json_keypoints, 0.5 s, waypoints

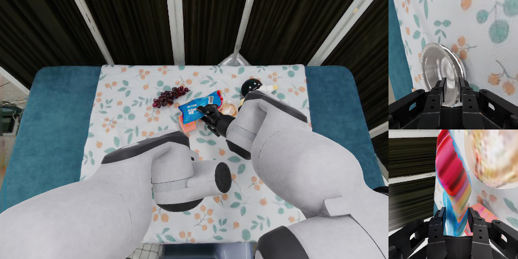R 614 -2 85, 54 69 -48, -44 -25 -86, 33. L 362 145 77, 5 62 -78, -11 -77 -62, 20. Camera 253 5 865, 36 2 -93, 7 -100 0
{"right": {"points": [549.2, -85.3, 142.4, 625.8, 4.6, 108.0, 602.2, -8.9, 62.0]}, "left": {"points": [355.9, 70.3, 170.5, 360.3, 129.6, 64.4, 364.5, 160.3, 89.2]}}

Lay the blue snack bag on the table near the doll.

{"right": {"points": [554.2, -83.7, 139.0, 623.0, 1.8, 89.6, 614.0, -3.4, 72.2]}, "left": {"points": [349.9, 95.7, 223.3, 350.3, 105.2, 94.8, 355.9, 189.7, 135.4]}}
